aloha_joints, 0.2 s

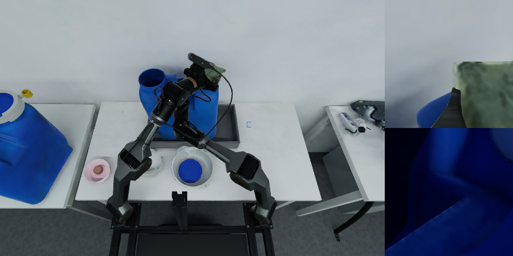R joints 56 116 -110 -92 53 -10, 452 55 374, 100 3 -1, 1 18 98, 18. L joints -40 115 -142 2 50 -2, 449 -62 434, 75 -58 -32, -61 -79 -2, 72. Camera -129 21 996, 51 -2 -86, 0 -100 2
[-0.696, 2.012, -2.470, 0.031, 0.873, -0.027, 0.72, 0.981, 2.026, -1.924, -1.603, 0.930, -0.183, 0.18]

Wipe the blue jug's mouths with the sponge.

[-0.753, 2.007, -2.452, 0.080, 0.874, -0.089, 0.61, 0.976, 2.013, -1.908, -1.595, 0.921, -0.185, 0.11]
